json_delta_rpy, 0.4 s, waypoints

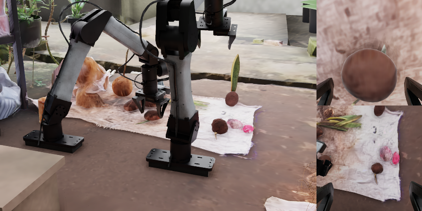R 274 -258 322, 48 1 -88, 3 -100 1, 98. L 310 -22 34, 10 -2 -99, -30 -95 -1, 89. Camera -894 -436 524, 90 29 -34, 31 -95 1

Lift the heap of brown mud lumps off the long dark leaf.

{"left": {"position": {"x": 4.0, "y": -2.3, "z": -11.9}, "rotation": {"roll": -0.3, "pitch": -0.9, "yaw": 0.0}}}
